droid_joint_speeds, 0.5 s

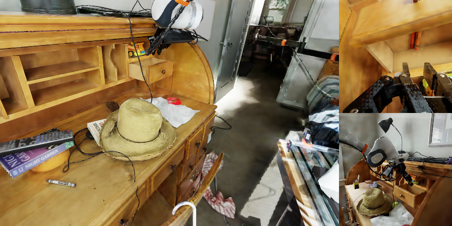R joints 5 35 -38 -93 29 158 -7, 719 -389 275, 44 -37 -82, 61 79 -2, 24. Camera 385 461 439, 24 -84 -48, -95 -31 6

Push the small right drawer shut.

[-0.06, -0.31, 0.12, -0.50, 0.07, 0.39, -0.23, 0.71]
